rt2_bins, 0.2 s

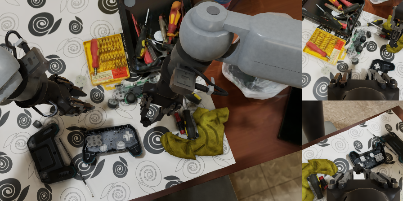R 357 -24 117, -26 44 -86, 54 80 25, 26. L 442 96 130, -11 -43 -89, -94 -26 24, 41. Camera 231 11 999, 19 -6 -98, -33 -95 0

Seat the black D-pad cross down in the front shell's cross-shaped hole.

0 128 128 127 122 123 134 198 134 129 123 135 125 125 139
